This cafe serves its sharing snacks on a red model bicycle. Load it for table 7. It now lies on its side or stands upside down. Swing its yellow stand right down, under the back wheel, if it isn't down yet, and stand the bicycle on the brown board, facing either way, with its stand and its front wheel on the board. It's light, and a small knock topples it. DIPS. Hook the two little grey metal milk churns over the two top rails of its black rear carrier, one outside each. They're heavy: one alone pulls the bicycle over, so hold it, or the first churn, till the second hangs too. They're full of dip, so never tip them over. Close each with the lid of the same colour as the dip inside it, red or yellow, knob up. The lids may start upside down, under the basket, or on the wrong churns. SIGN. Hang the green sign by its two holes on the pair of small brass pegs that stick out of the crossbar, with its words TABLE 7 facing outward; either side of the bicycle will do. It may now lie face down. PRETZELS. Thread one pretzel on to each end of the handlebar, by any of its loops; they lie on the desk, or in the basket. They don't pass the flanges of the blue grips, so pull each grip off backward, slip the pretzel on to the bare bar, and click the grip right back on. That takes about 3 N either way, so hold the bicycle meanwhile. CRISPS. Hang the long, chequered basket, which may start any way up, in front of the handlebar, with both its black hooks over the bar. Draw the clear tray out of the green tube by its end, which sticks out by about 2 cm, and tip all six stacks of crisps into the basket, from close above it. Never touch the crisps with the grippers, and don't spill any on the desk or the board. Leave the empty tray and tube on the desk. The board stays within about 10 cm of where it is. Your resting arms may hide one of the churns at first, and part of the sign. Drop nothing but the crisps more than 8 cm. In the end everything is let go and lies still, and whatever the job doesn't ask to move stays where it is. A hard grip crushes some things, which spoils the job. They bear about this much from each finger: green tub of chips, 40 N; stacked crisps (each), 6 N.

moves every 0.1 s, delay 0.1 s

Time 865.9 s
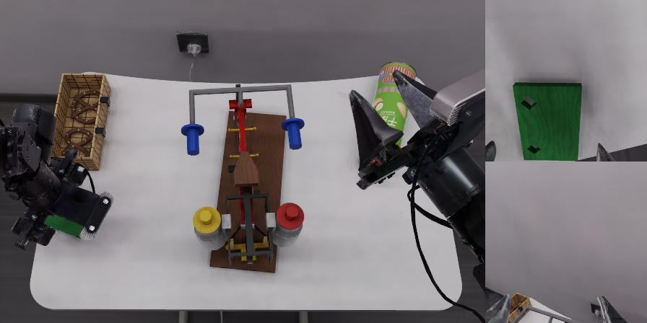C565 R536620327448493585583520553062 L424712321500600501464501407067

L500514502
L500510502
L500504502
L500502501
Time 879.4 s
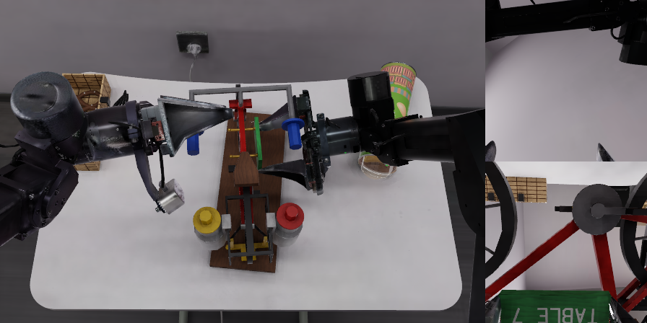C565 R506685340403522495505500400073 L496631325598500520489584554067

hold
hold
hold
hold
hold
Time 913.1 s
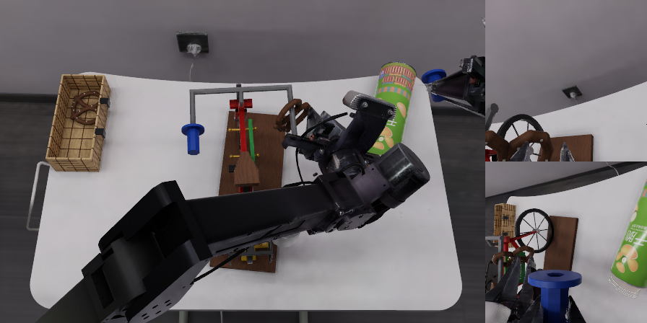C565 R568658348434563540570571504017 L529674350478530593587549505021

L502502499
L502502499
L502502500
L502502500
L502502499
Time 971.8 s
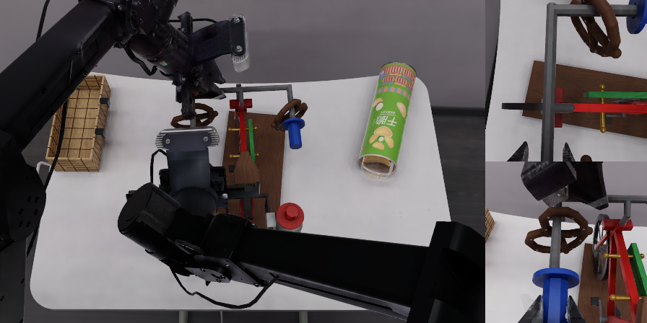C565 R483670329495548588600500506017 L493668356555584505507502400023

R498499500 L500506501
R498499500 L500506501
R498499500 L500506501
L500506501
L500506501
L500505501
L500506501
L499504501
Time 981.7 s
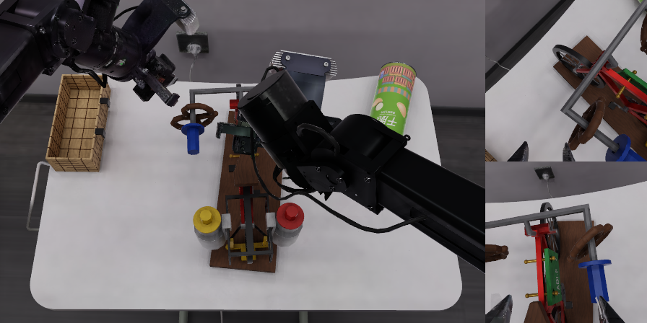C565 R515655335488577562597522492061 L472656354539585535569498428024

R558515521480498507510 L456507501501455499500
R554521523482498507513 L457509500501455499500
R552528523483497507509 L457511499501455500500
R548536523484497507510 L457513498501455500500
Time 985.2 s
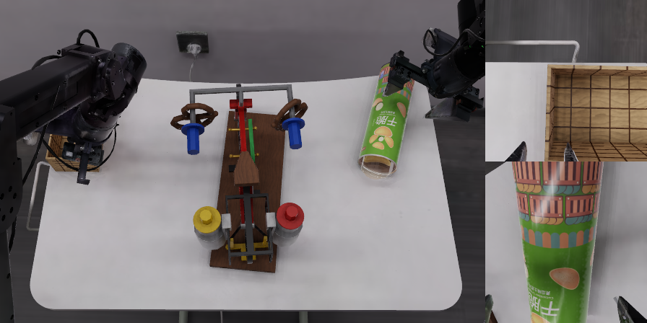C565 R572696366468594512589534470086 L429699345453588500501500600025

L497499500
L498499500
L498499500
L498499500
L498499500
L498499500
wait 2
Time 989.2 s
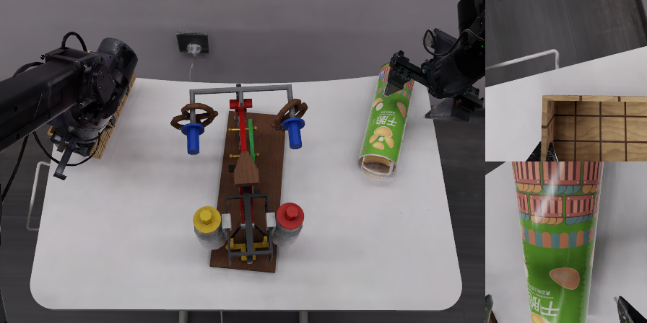C565 R572696366468594512589534470086 L429692348454588514532501595003

L546456536502531501498
L547457536501529500498
L548461535500528500498
L549464533499528500498
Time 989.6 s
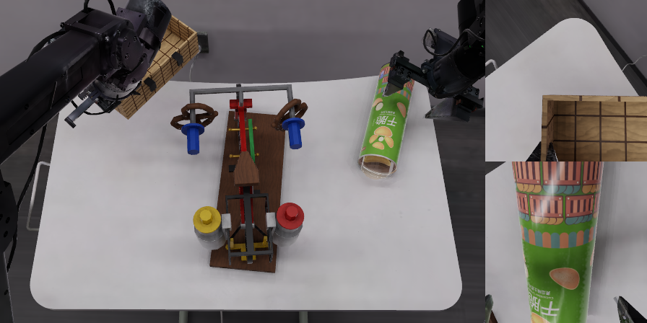C565 R572696366468594512589534470086 L447676363463587534567500574003

L549465531499528500498
L549466528499528499498
L544473510499532499498
L540480492499535500498
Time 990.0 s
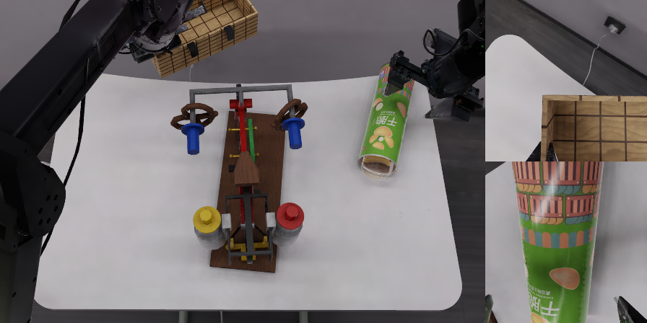C565 R572696366468594512589534470086 L464664375476587544589501546003

L533487485500532499498
L528487487503526497498
L518496492504515496498
L512504496503507496498
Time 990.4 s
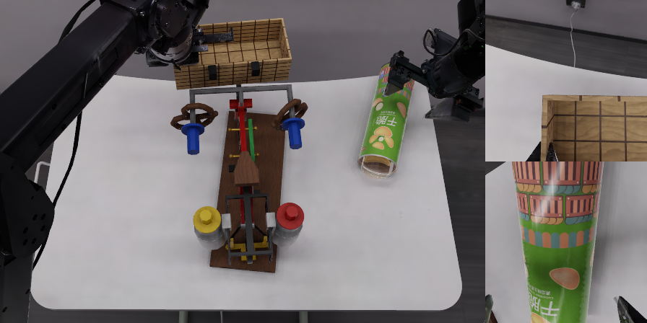C565 R572696366468594512589534470086 L474663370491588546599504512003

L509504499503503496498
L508501500503502495498
L507494502504501495498
L506490503503500495498
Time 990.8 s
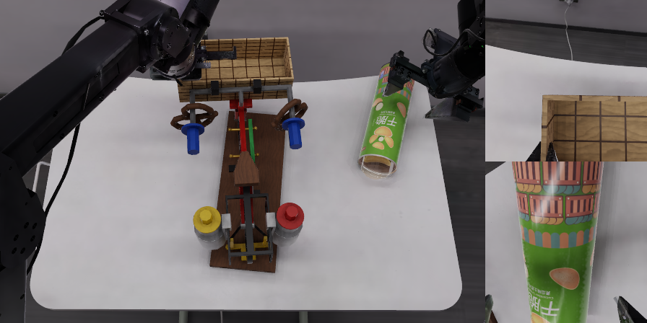C565 R572696366468594512589534470086 L475669368493588547600504507003

L506489503503500496498
L506488502503500496498
L506488502503500496498
L506489502503500496498
L506489503503500496498
L506489503503500496498
L506489502503500496498
L506489502503500496498
L506489503503500496498
L505489503503500496498
L505489502503500496498
L505489502503500496498
L505489503502500496498
L505489503502500496498
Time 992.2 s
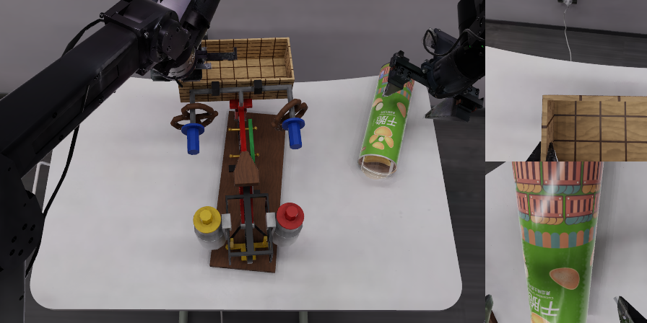C565 R572696366468594512589534470086 L475668368493588547600504507003

L505490502502500496498
L505492502502500496498
L505492502502500496498
L505492502502500496498
L505491502502500496498
L505491502502500496498
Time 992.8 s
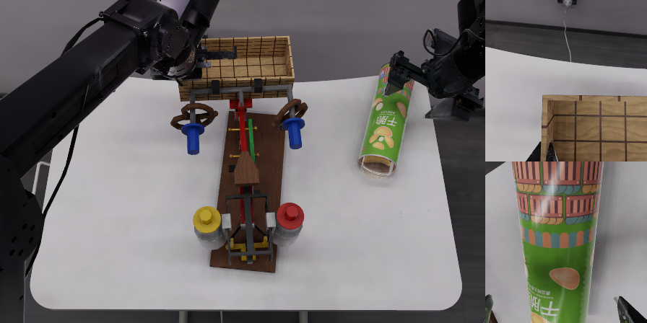C565 R572696366468594512589534470086 L475668368494588547600504507003

L504492502502500497498
L504492502502500497498
L504492502502500497498
L504492502502500497498
L504492502502500497498
L504492502502500497498
L503493502502500497498
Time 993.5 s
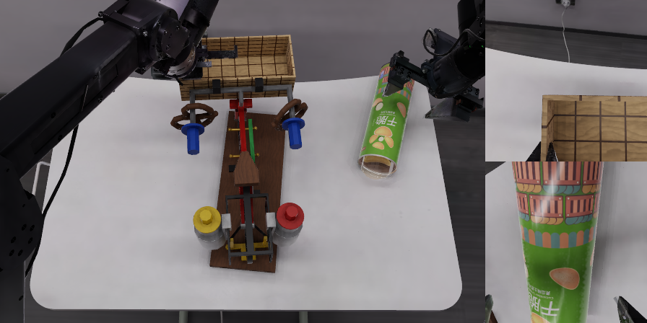C565 R572696366468594512589534470086 L476667368495588548600503507003

L502496501
L502498500
hold
hold
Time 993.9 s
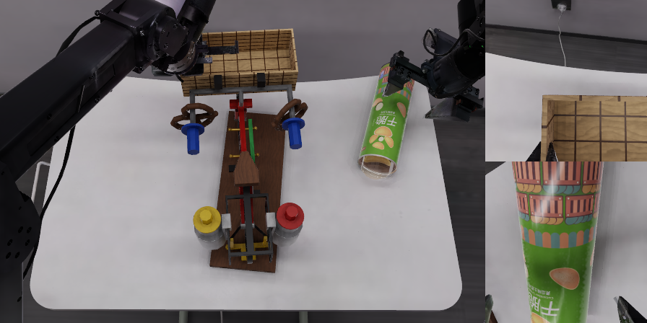C565 R572696366468594512589534470086 L476666369496587549600500507003

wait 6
L500502499
L501504498499500500498
L501504499
L501505500
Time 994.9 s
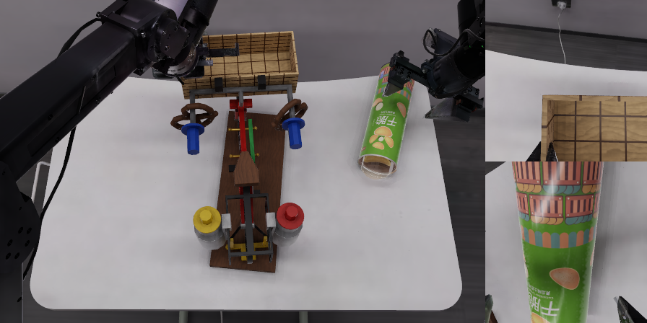C565 R572696366468594512589534470086 L477667368496587549600500507003

L500507501
L501507501
L501506501
L500507501
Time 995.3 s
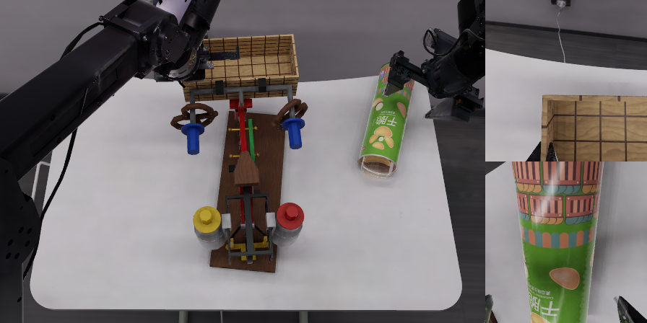C565 R572696366468594512589534470086 L477669368497587549600500507003

L500508501
L500506501
L500503501
hold
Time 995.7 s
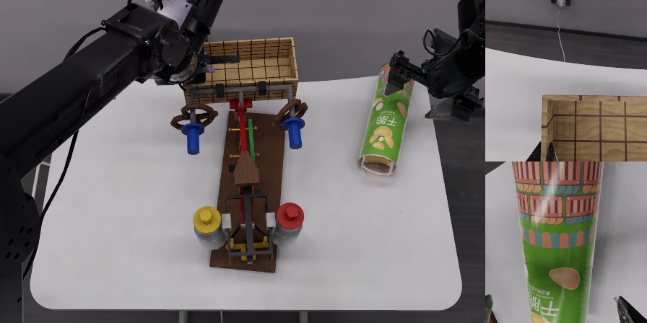C565 R572696366468594512589534470086 L477670368497587549600500507003

hold
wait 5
L500501501499500500516
L500501500499500500516
L499501499499500500511
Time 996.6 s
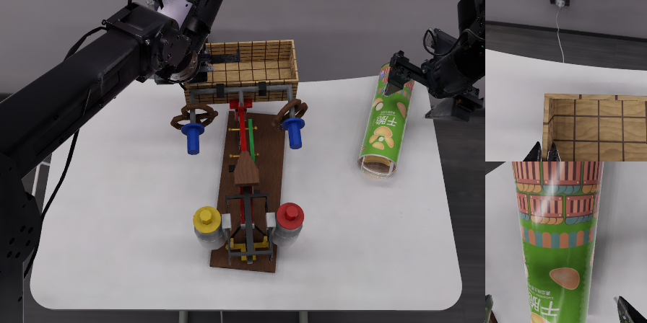C565 R572696366468594512589534470086 L477670368497587549600499507011

L498502498
L498502498
L498502498
L499502498
L499502498
L499501499
L499501499
L499501499
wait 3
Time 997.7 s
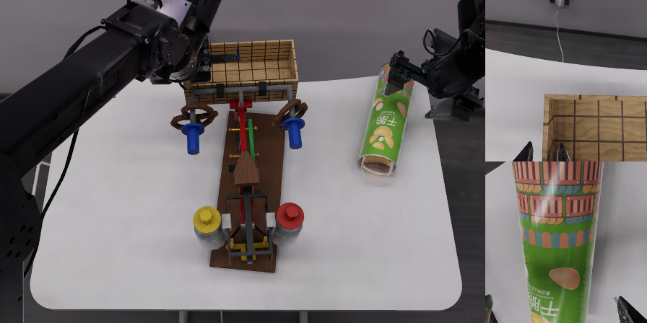C565 R572696366468594512589534470086 L477670368497587548600499507017

hold
R498507501
R496513502
R493520502
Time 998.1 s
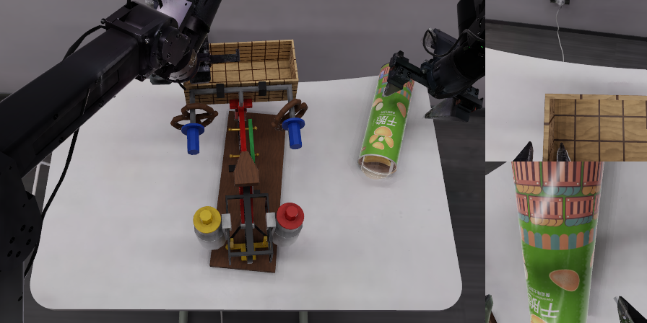C565 R572697366468594512589534471086 L477670368497588548600499507017

R491523503
R491524504
R492524504
R494519503
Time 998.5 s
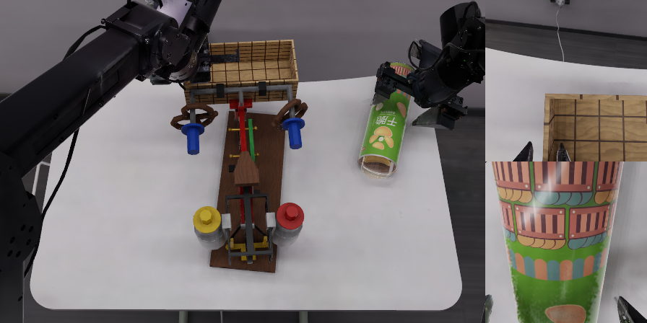C565 R568706366467594511589535471086 L477671368497588548600499507017

R496514503501500500500
R498507502
R500504501
hold
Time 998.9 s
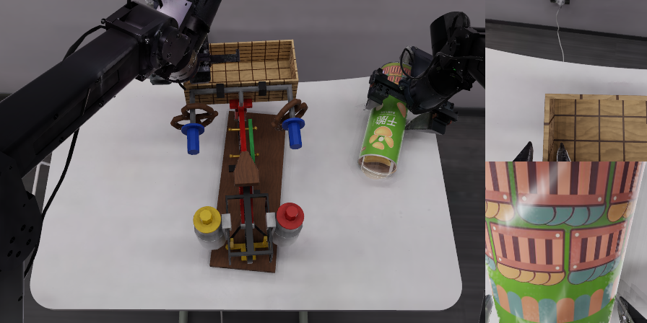C565 R567710367467594512589535472086 L477671368497588548600499507017

hold
R500501500500500500460
R500501500500500500460
R500501500500501500460
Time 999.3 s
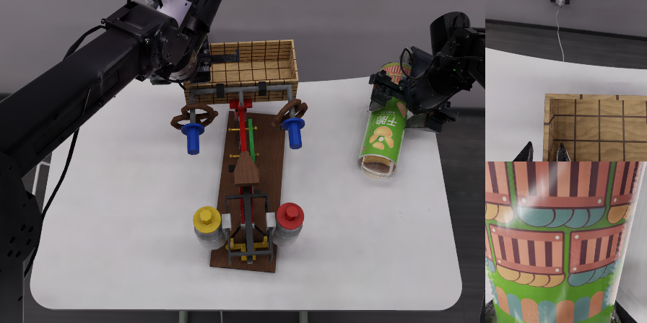C565 R567710367467594512589535472070 L477671368497588548600499507017

R500501500500501500460
R500501500500500500460
R500501500500500500460
hold
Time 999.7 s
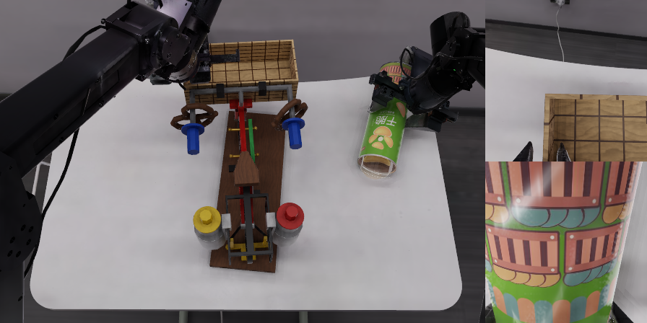C565 R567710367467594512589535472068 L477671368497588548600499507017

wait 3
R500494500 L500494496
R500486500 L500487492
R499473497500501500490 L500477487503502501500
R498460495501502500490 L501466484506504501500
R495445487501507500490 L502467486515514505500
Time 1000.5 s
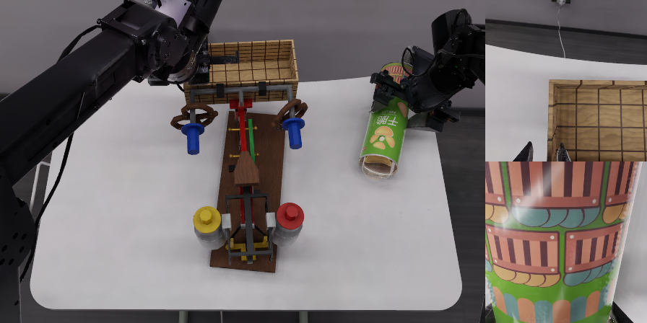C565 R567706366467594511589534470068 L477666365497587549600500506017

R491440477501511500490 L502473489522522509500
R489437470500514500490 L505474493528527510500
R489437469500515501490 L507471496531529510500
R485437469500519501490 L508470495532529510500
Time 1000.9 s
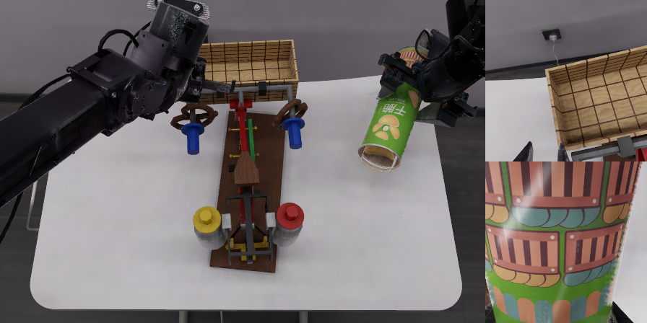C565 R564684358469594517585535460068 L477657359505572569597513480017

R482439468499522501490 L509471493532530510500
R471444469499527501490 L511473488532531510505
R465450470499530501490 L511474485532531510505
R453462475499533501490 L511475483532530510500
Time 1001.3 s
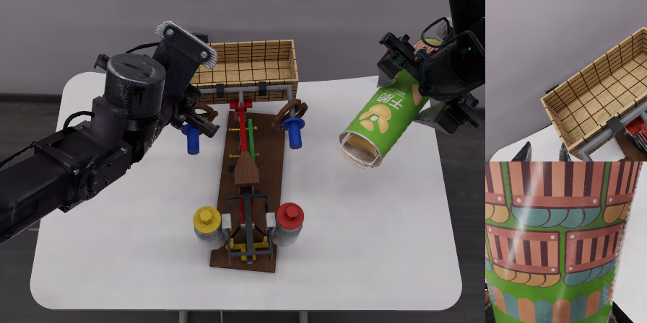C565 R554662346475594525570535438068 L478651354526546585581537455020

R447470479499534501490 L511476482532530509500
R447481489500534501490 L512478480532531509500
R452487496501534501490 L511480478533531510500
R463494503501529500490 L511483477533532510500
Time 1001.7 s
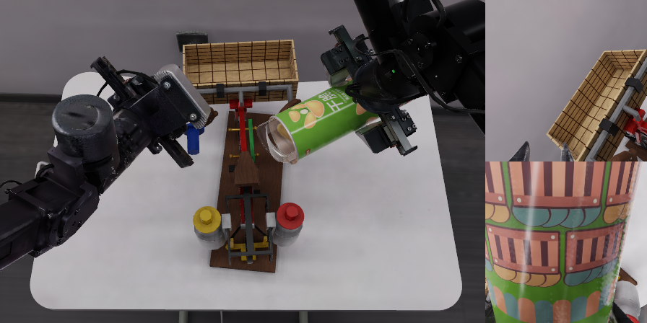C565 R532652338485594531542534416068 L481646347553520583556564448021

R471499504501525500490 L510485476533532510500
R483498504501518500490 L510491476532531510500
R491496505502512499490 L509496477532531511500
R498495504502507499490 L508501479532531511500
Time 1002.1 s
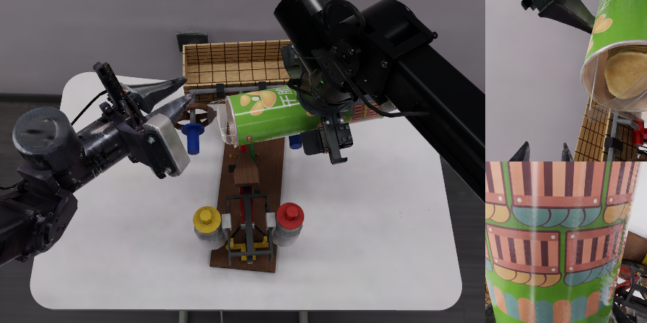C565 R520653339493594532519533408068 L483643341579502561528588461021

R502496503502504498490 L507504480531531510500
R504495502502502498490 L505504482528527509500
R503495502 L504505483524524507500
R502496503 L503504487517517505500
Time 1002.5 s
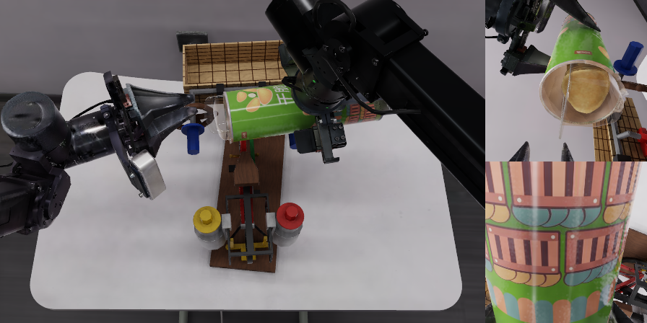C565 R519653339495594532516533407068 L485646336595497531507599487021

R502496503 L502503490512512503500
R503496503 L501502493506507502500
R503495503 L500502495502504501500
R503495503 L500501496
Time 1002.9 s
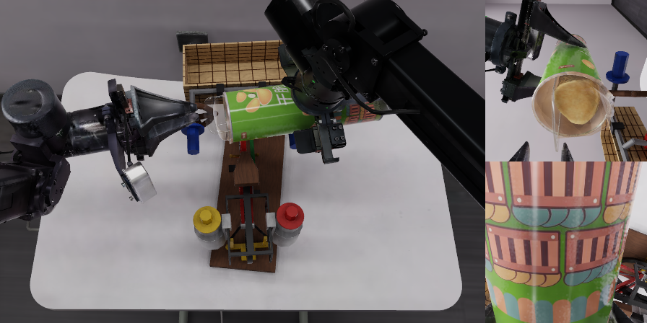C565 R519653339495595532516533407068 L485647334598498519502600499021

R503495503 L501500496
R503495503 L501500496
R503495503 L500500497
R502496502 L500500497
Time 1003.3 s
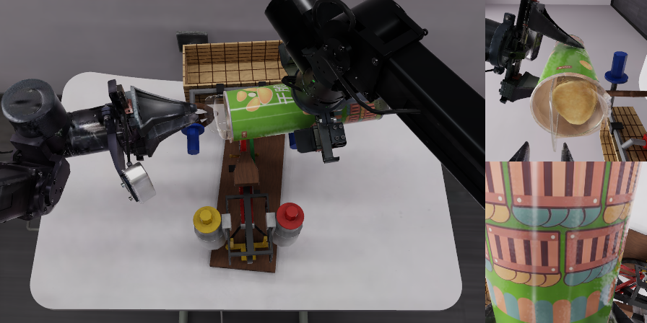C565 R520652339495594533516533407068 L485647334598498519502600500021

R501498501 L501500496
L501500496
L501500496
L500500496
L500500497
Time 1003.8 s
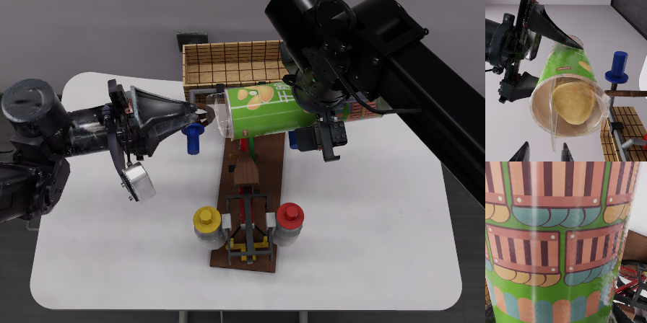C565 R520652340496594534516534407068 L485647334598498518502600500021

L500500497
L501500497
L501500497
L500500498
L500500498
L500500497
L500500497
L500500497
L500500497
L500500497
L500500498
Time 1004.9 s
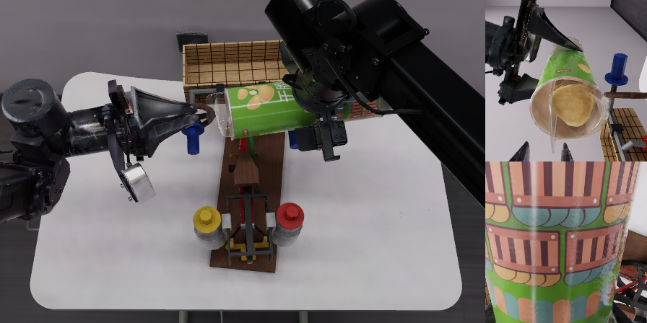C565 R520652340496594534516534407068 L485647333598498517502600500021

hold
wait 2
L506500500
L511500502
L516500504
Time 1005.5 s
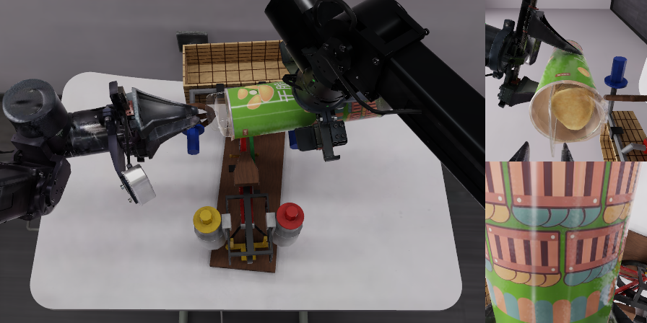C565 R520652340496594534516534407068 L486647332599498516502600500021

L518500506
L515501506
L512501505499499500500
L506502504
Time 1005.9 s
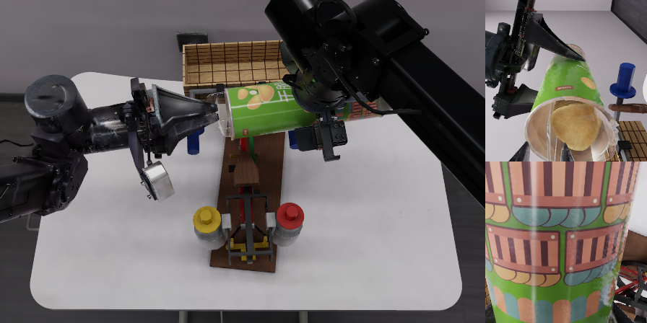C565 R520652340496594534516535408068 L492646333599498516502600500021

L503501503
L501501502
L501501502
L501501502
L501500502
L501501502
L501501502
L501501502
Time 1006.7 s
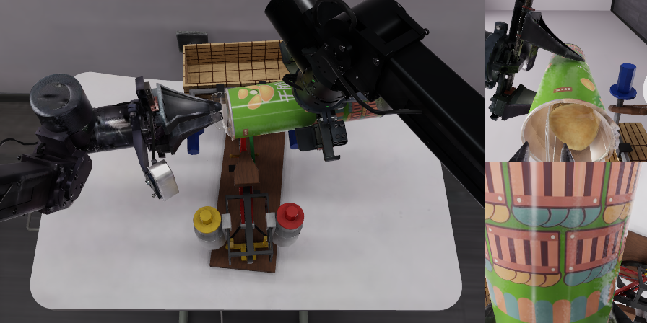C565 R520652340496594534516534407068 L493647334599498516502600500021

L501501502
L501501502
L501501502
L501501502
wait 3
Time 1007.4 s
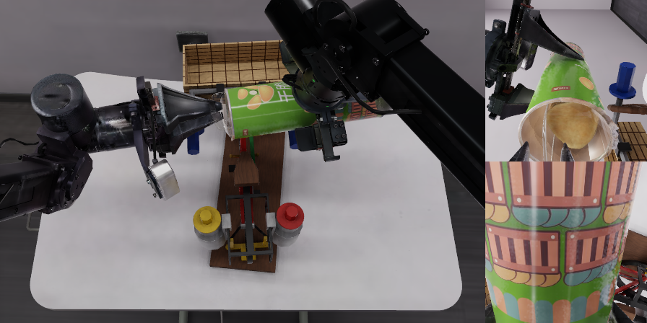C565 R520652340496594534516534407068 L493647334599498516502600500021

L500499501499500499478
L500499500500500499478
L500499500500500500491
hold
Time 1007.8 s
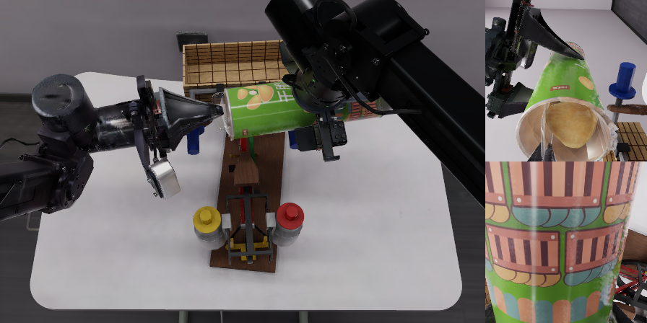C565 R520652340496594534516534407068 L493647334599498516502600498001

hold
hold
hold
hold
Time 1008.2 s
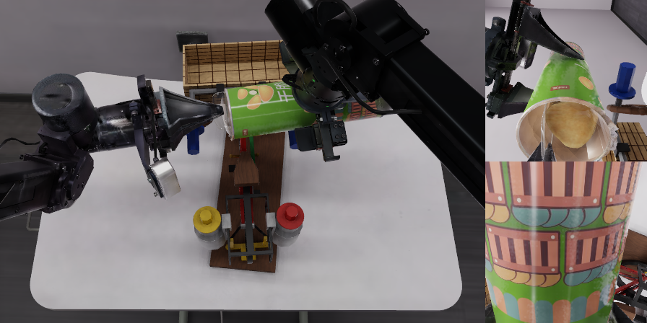C565 R520652340496594534516534407068 L493647335599498516502600498001

hold
hold
R506500501 L496499499
R512500502 L493500499
